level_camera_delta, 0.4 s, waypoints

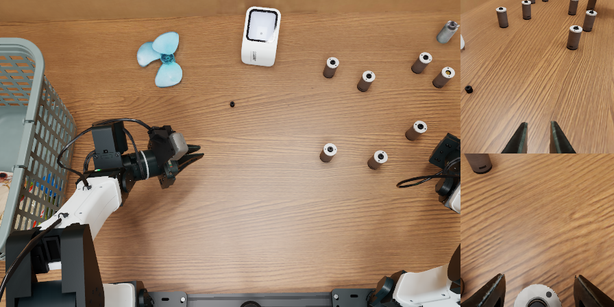R 486 846 312, 39 65 65, 86 0 -52, 47. L -99 776 277, 86 37 35, 38 -2 -92, 13. Camera 902, -3 94 33, 100 4 0

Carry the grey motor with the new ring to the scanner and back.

R494512490497500502501 L500500500500500500499
